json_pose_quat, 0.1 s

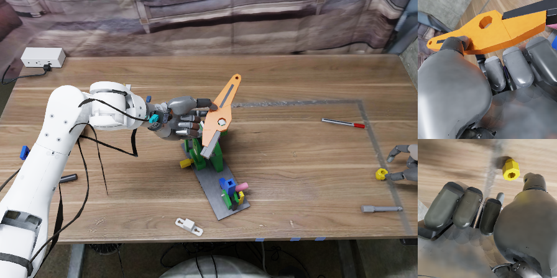R 484 -500 63, 14 31 -94, -91 42 0, 44, tips -46 -134 237, -44 -190 237, -14 -141 137, 7 -140 130, 21 -146 122. L 557 0 252, 1 -100 -2, 13 2 -99, 13, tips -55 158 216, -56 179 216, -25 149 131, -6 151 126, 10 156 118. Camera 37 28 877, 57 -1 -82, -3 -100 0
{"right": {"position": [0.484, -0.500, 0.063], "rotation": [0.145, -0.530, 0.830, 0.095], "gripper": 0.044, "thumb": [-0.046, -0.134, 0.237], "index": [-0.044, -0.190, 0.237], "middle": [-0.014, -0.141, 0.137], "ring": [0.007, -0.140, 0.130], "little": [0.021, -0.146, 0.122]}, "left": {"position": [0.557, 0.000, 0.252], "rotation": [0.050, 0.042, 0.713, -0.698], "gripper": 0.013, "thumb": [-0.055, 0.158, 0.216], "index": [-0.056, 0.179, 0.216], "middle": [-0.025, 0.149, 0.131], "ring": [-0.006, 0.151, 0.126], "little": [0.010, 0.156, 0.118]}}

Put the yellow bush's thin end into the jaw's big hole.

{"right": {"position": [0.487, -0.503, 0.056], "rotation": [0.138, -0.586, 0.791, 0.105], "gripper": 0.046, "thumb": [-0.046, -0.135, 0.237]}, "left": {"rotation": [0.051, 0.041, 0.713, -0.698], "gripper": 0.000, "index": [-0.056, 0.180, 0.216]}}
